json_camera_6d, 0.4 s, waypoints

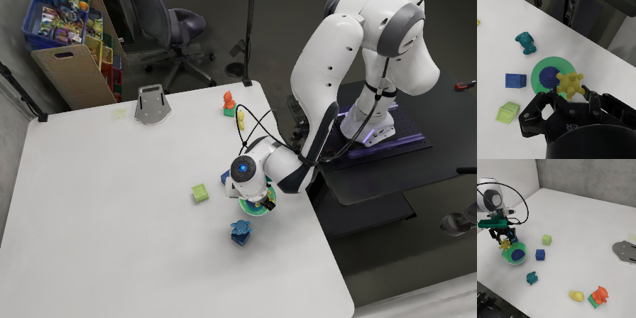R 85 150 969, 22 37 90, 68 61 -41, 64. Camera 1040, 0 -54 -84
{"arm": {"position": [0.085, 0.150, 0.969], "rotation": [0.702, -0.702, 0.118, 0.678, 0.609, -0.411], "gripper": 0.064}}

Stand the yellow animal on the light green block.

{"arm": {"position": [0.077, 0.150, 0.967], "rotation": [0.694, -0.705, 0.148, 0.698, 0.607, -0.380], "gripper": 0.024}}
